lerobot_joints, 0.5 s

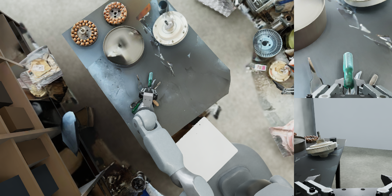R joints -73 47 50 119 46 -34 -10, 540 -333 202, 93 24 -27, 25 -97 1, 101. L joints 149 74 -66 -24 -111 19 39, 818 204 47, 50 -40 -77, -62 -79 0, 18. Camera 684 300 1266, 7 -4 -100, -51 -86 0
{"right_j1.pos": -73.1, "right_j2.pos": 46.6, "right_j3.pos": 50.0, "right_j4.pos": 118.8, "right_j5.pos": 46.0, "right_j6.pos": -33.6, "right_j7.pos": -10.3, "right_grip.pos": 100, "left_j1.pos": 149.0, "left_j2.pos": 73.6, "left_j3.pos": -66.1, "left_j4.pos": -23.9, "left_j5.pos": -110.6, "left_j6.pos": 19.2, "left_j7.pos": 38.8, "left_grip.pos": 18}

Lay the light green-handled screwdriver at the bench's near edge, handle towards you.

{"right_j1.pos": -73.1, "right_j2.pos": 46.6, "right_j3.pos": 50.0, "right_j4.pos": 118.8, "right_j5.pos": 46.0, "right_j6.pos": -33.6, "right_j7.pos": -10.3, "right_grip.pos": 100, "left_j1.pos": 145.0, "left_j2.pos": 72.3, "left_j3.pos": -65.9, "left_j4.pos": -27.6, "left_j5.pos": -110.3, "left_j6.pos": 20.7, "left_j7.pos": 38.4, "left_grip.pos": 0}
